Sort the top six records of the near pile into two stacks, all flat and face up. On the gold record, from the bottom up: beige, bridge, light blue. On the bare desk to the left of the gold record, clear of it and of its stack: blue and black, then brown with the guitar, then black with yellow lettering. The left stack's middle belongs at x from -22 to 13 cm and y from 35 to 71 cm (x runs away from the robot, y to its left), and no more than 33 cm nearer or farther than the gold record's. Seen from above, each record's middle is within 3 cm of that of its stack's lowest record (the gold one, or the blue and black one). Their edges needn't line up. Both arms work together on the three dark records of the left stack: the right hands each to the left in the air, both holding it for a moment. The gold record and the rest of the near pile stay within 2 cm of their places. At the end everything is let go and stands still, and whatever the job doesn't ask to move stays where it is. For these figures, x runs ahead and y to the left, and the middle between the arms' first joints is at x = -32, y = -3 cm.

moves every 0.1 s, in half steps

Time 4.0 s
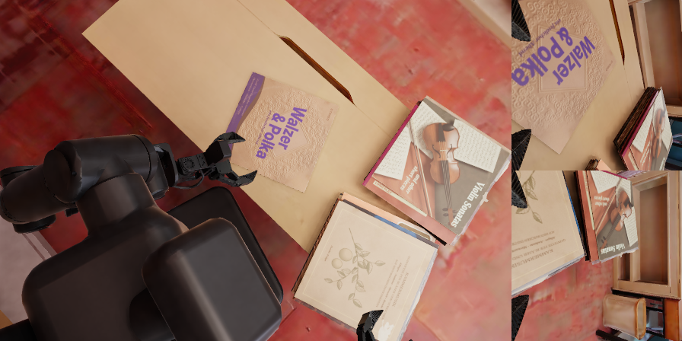C581 R596755198557559558570502429095e478703139 L507784307575559529537499407095e393693263

R490502498494494491500 L489478509507504500500
R481504496490490483500 L477458518514508500500
R458522488481482475500e469448442 L452434537531516504488e444440553
R442532482474476467500e470434428 L434422549541522507488e434418564
R425554475470474467500 L428430548546528507483
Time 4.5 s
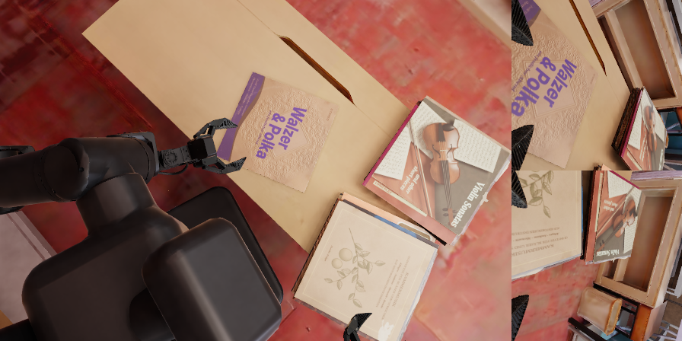C581 R590756196563551558576473441095e473694130 L498769316578553533524523406086e383681272

R424558476472474466500 L425446548547526506488
R422566475473476469500e493460464 L426460551546526507488
R426566473472476466500e507470466 L425470552548526509492
R427570476472474466500 L427474552548524509489
R431572474472474466500 L427482552546524507492
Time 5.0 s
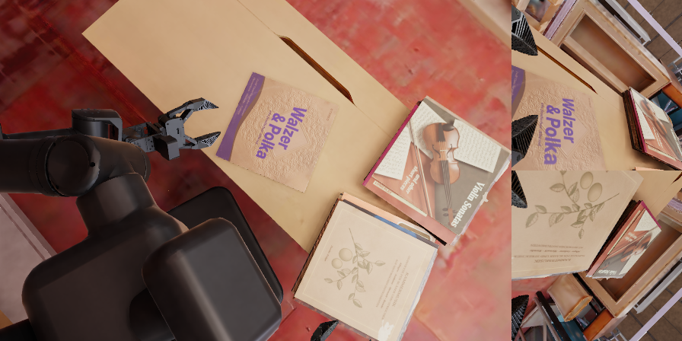C581 R573770190567543561570435470095e472687123 L481758328584541535502563422069e376667281

R437572478472476466500 L430484551546526507489
R443572480473476465500 L429490553548524509492
R449570486476474464500 L432492553549524507490
R454572485475474466500 L432494553546524507493
R466570493475476463500 L435494555546524507491
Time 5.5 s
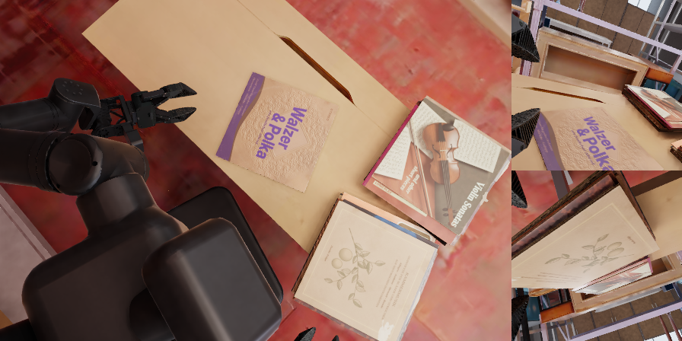C581 R559787185566536567545411503095e478691124 L465754341590531530483589458056e376664289

R474572499475476463500 L435496555549526507493
R494566515478480468500 L444498549541522507492
R511558527482482473500 L455498544534518504495
R522536535490490483500 L469500530525512503495
R528520534496496492500 L478502524518508503500
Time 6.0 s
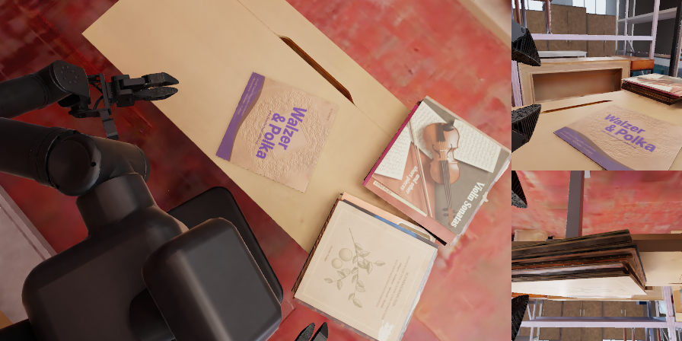C581 R559801189563532571522405523095e486701132 L453753350594526523475597491047e378664296

R517506521 L490500510509504501500
R507502507 L497502505
hold
hold
R518504523
R537508545
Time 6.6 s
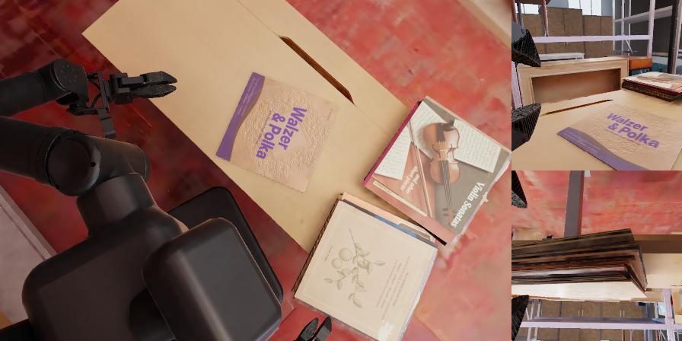C581 R562802193563532571521405524095e489703135 L452753351594526523475597494046e379664297

R541502550
R536506542
R535510541
R527512531
R516512519
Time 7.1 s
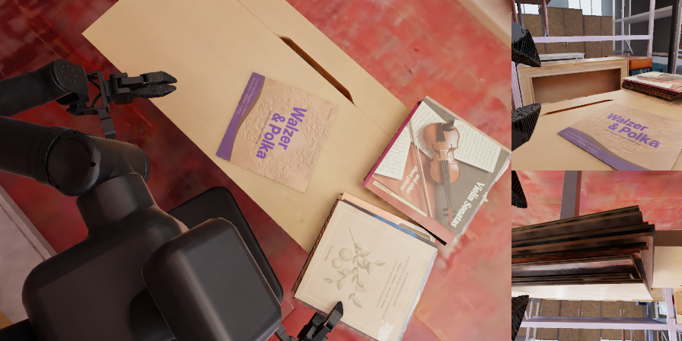C581 R570805202563531571521405524095e494707141 L452753351594526523475597494046e379664297

R504514505
R501512503
R492516494
R486522488
R479522481
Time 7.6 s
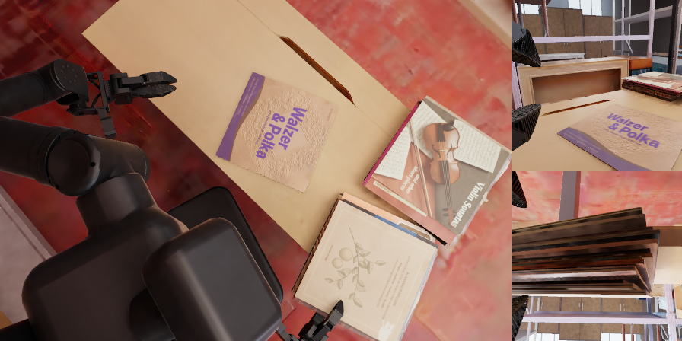C581 R571805203564528572519404521095e496709144 L452753351594526523475597494046e379664297

R474520475495500504500
R470520469495500504500
R467522467494500505500e497492483
R468522468494500505500e498492482
R466522469494498505500
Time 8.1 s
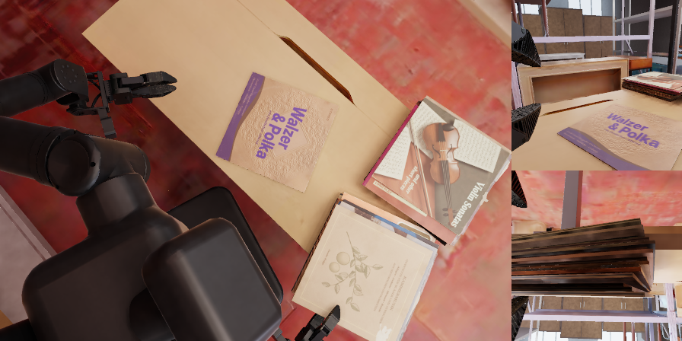C581 R568805199564527572518404521095e496708141 L452753351594526523475597494046e379664297

R464522468494498505500
R464522468494498505500
R464522468495500507500
R463522469495500507500
R463522469493500507500
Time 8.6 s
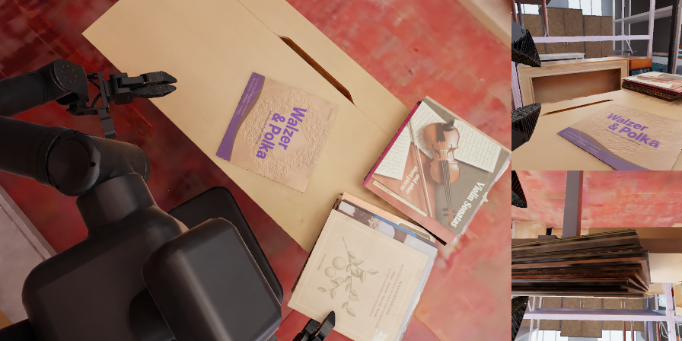C581 R565805195564527572518404520095e495707140 L452753351594526523475597494046e379664297

R464522468493498507500
R464522468494498505500
R500500500500500500500
R500500500
hold
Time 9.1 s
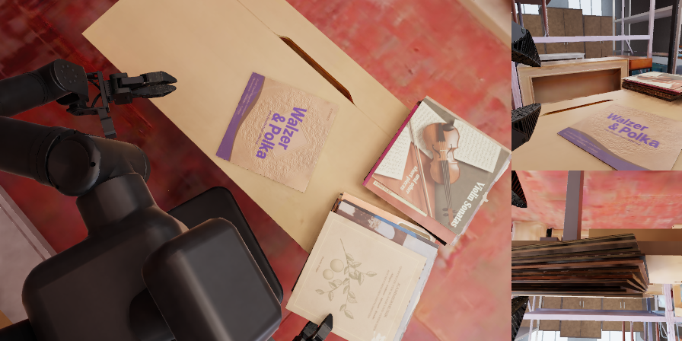C581 R563805194564527572518404521095e494706139 L452753351594526523475597494046e379664297

R497502498
R497494498
R497484498
R499486497
R501494496
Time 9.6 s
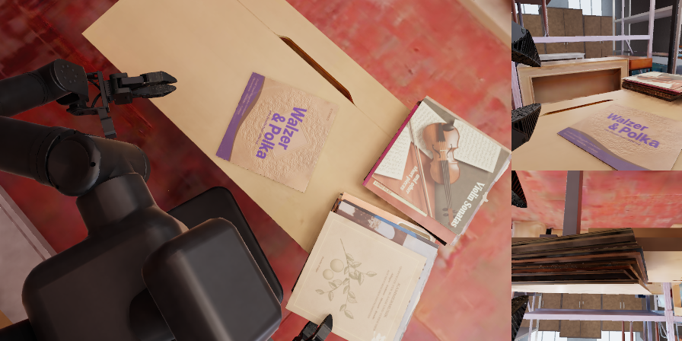C581 R563803194564527572518404521095e492705137 L452753351594526523475597494046e379664297

hold
hold
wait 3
R480490479499500502480
R461478458497500505480
R465476463499498502463
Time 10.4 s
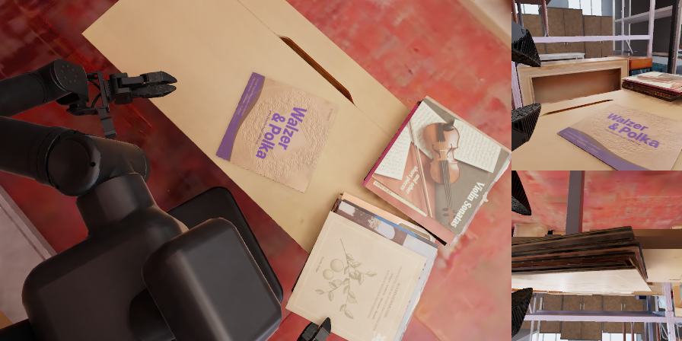C581 R559800189564529572519404521078e489702133 L452753351594526523475597494046e379664297

R479474481502498497472
R495472494506500495463
R497472498507500493474
R498474499508500491464
R499476502508500491474
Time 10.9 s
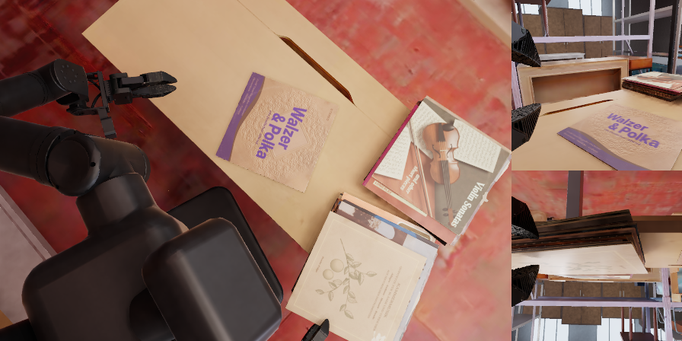C581 R558793187565520573513402516027e487699130 L452753351594526523475597494046e379664296

R497478501506500495468 L506506480499504497500
R499474502506500495479 L511512459501508496500
R495460507509498494489 L520524429500510493500
R492452509510498492494 L528530410499514487500
R468444536511494491495 L533532399497516486500
